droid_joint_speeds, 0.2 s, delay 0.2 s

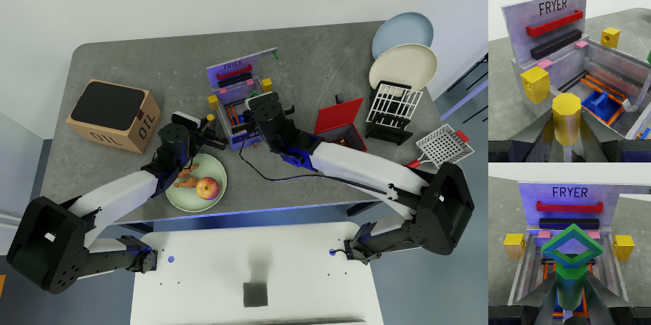R joints 47 89 60 1 25 13, 374 -24 204, 85 28 -46, 31 -95 0, 22. L joints -31 82 34 27 -2 -1, 364 99 157, 82 -44 -36, -47 -88 0, 20. Camera -38 14 801, 38 -1 -92, -5 -100 -2

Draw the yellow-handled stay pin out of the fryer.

[0.00, -0.02, 0.29, -0.31, 0.00, 0.00, 1.00, 0.00, 0.00, 0.00, 0.00, 0.00, 0.00, 1.00]
